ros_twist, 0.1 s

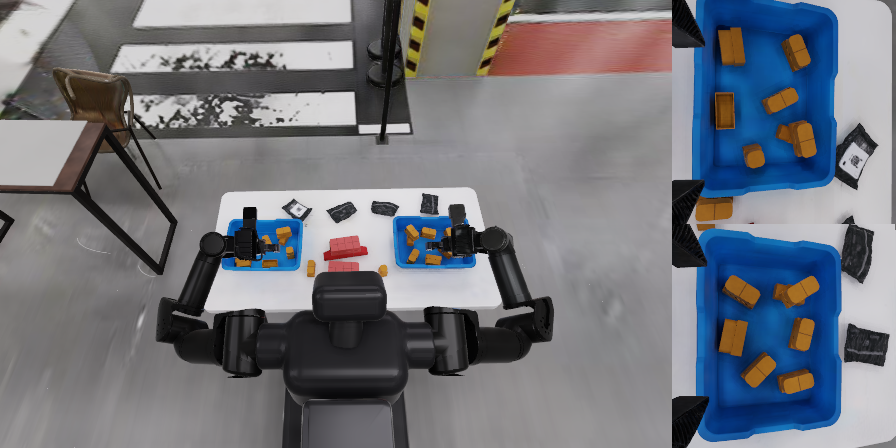R 439 -372 203, 38 1 -92, 0 -100 -1, 104. L 437 302 208, 40 0 -92, 0 -100 0, 104. Camera -197 2 1437, 52 2 -86, 0 -100 -2

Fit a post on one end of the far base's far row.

right_twist: {linear: {x: -0.002, y: 0.007, z: -0.005}, angular: {x: 0.00, y: 0.00, z: 0.00}}
right_gripper: {position: 0.104}
left_twist: {linear: {x: 0.002, y: 0.010, z: -0.006}, angular: {x: 0.03, y: 0.01, z: 0.00}}
left_gripper: {position: 0.104}
